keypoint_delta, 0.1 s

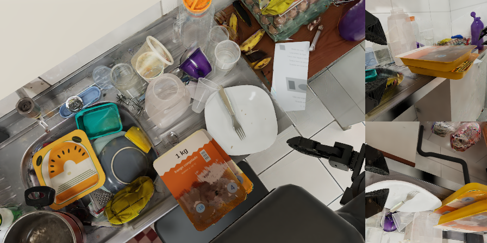R 326 911 109, -77 53 35, -49 -85 21, 25. L -87 850 -168, 27 29 92, -21 95 -24, 58. Camera 970, 0 98 19, 100 0 0

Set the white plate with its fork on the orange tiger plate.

R500500500498496501502504499 L507509499537506489541482487
